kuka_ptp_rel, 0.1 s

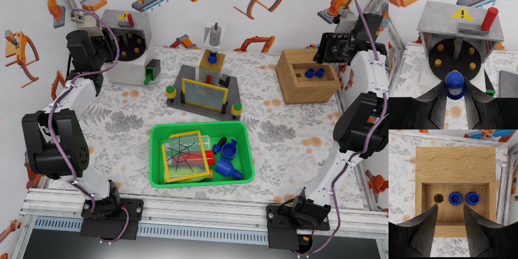R joints -14 119 110 -32 -18 -11, 548 -411 203, 78 9 -62, 9 -100 -3, 39. L joints 10 92 66 17 10 -6, 511 355 251, 98 -2 -18, 1 -99 14, 22. Camera -131 35 850, 47 1 -88, 5 -100 1

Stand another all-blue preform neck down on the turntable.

R: PTP_REL {A1 0.14, A2 0.59, A3 -0.38, A4 0.74, A5 0.10, A6 0.06}
R: GRIP(39.8)
L: PTP_REL {A1 0.07, A2 1.09, A3 0.79, A4 0.16, A5 -0.11, A6 0.55}
L: GRIP(10.2)
